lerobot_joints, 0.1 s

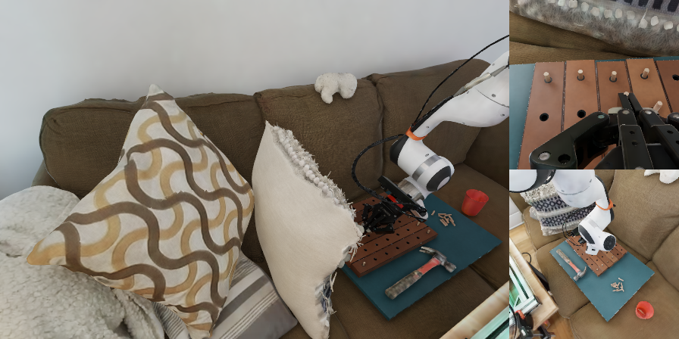R joints -25 67 13 -107 61 135 13, 469 76 103, 1 81 -59, 100 -1 1, 4. Camera 1 733 880, 70 -37 -60, -43 -90 5
{"j1.pos": -25.2, "j2.pos": 67.2, "j3.pos": 13.3, "j4.pos": -106.7, "j5.pos": 60.7, "j6.pos": 135.2, "j7.pos": 13.5, "grip.pos": 4}

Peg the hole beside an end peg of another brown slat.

{"j1.pos": -25.3, "j2.pos": 68.3, "j3.pos": 12.4, "j4.pos": -105.5, "j5.pos": 60.1, "j6.pos": 133.5, "j7.pos": 13.1, "grip.pos": 0}
